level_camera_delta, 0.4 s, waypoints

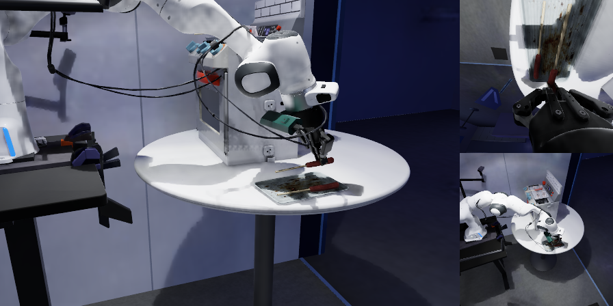R 239 294 898, 36 92 15, -39 0 92, 12. Camera 367, 0 29 96, 100 0 0

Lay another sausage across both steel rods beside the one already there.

R484493498499501505501
